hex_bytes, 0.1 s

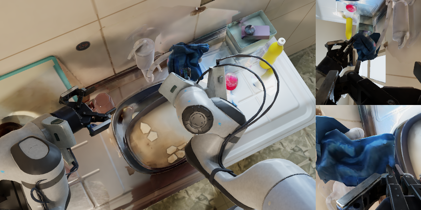R 90 991 390, 1 82 58, 17 57 -81, 9. L -150 888 301, 63 47 61, -70 1 71, 85. Camera 1303, 0 95 30, 100 0 0

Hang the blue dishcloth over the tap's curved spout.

80080080080A803805FFF8008008008008008000A3
